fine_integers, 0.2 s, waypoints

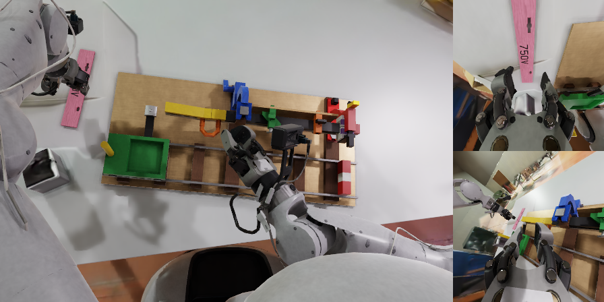R 356 87 174, 84 51 -20, 29 -72 -63, 24. L 494 422 59, 0 -1 -100, -17 -99 1, 52. Camera 155 195 868, 23 -14 -96, -3 -99 14
35649,8732,17446,-19808,1532,-13247,2426,49440,42204,5892,31238,-2668,74,5179

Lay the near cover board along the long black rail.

36534,9181,16725,-19840,1592,-13277,2431,49340,42664,4722,31271,-2565,61,5230
